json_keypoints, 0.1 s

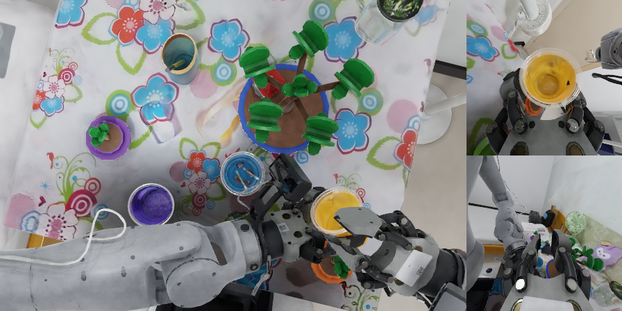R 259 -70 338, 15 98 16, 94 -19 27, 20. L 269 -124 164, 44 -87 -23, -50 -45 74, 76. Camera 281 65 849, 6 0 -100, 24 -97 2
{"right": {"points": [240.5, -187.3, 318.8, 239.9, -66.4, 332.4, 278.2, -74.2, 343.1]}, "left": {"points": [216.2, -20.1, 191.8, 245.0, -145.9, 199.5, 293.5, -102.3, 128.7]}}

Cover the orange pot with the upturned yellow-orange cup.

{"right": {"points": [240.6, -187.3, 318.8, 239.6, -66.3, 332.1, 278.4, -74.2, 343.1]}, "left": {"points": [214.6, -9.6, 187.2, 252.7, -130.7, 203.5, 288.3, -96.8, 129.3]}}
